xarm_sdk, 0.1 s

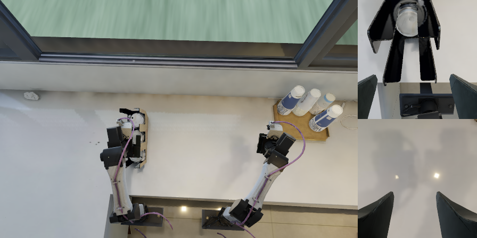R 350 -394 238, 66 -3 -75, -4 -100 0, 50. L 280 271 297, 47 0 -88, 1 -100 0, 87. Camera 0 -1 1362, 39 3 -92, 4 -100 -2
right.set_servo_cartesian([350.4, -393.6, 237.8, -179.9, -41.5, -2.4])
right.set_gripper_position(493)
left.set_servo_cartesian([279.9, 270.5, 297.2, 179.9, -27.8, 0.3])
left.set_gripper_position(850)

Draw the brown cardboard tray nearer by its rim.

right.set_servo_cartesian([378.0, -437.9, 207.9, -176.0, -47.2, -3.0])
right.set_gripper_position(485)
